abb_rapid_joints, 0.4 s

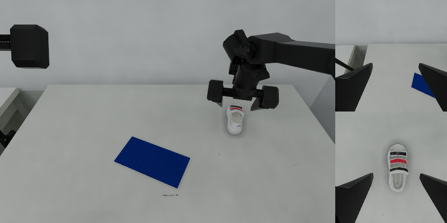R joints 16 127 107 -53 10 27, 483 -191 81, 31 -9 -95, -23 -97 2, 86. L joints 0 71 81 -49 0 1, 351 298 329, 77 0 -63, -1 -100 -1, 86. Camera 2 17 523, 72 1 -69, 1 -100 -1
T_ROB_R: MoveAbsJ [15.7,127.2,106.6,-53.4,9.9,27.4], vmax, fine, tool0;
T_ROB_R: g_MoveTo 86.0;
T_ROB_L: MoveAbsJ [0.1,70.8,81.1,-49.3,0.4,0.8], vmax, fine, tool0;
T_ROB_L: g_MoveTo 85.8;

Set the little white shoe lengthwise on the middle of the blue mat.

T_ROB_R: MoveAbsJ [14.8,128.7,104.7,-49.9,9.5,26.6], vmax, fine, tool0;
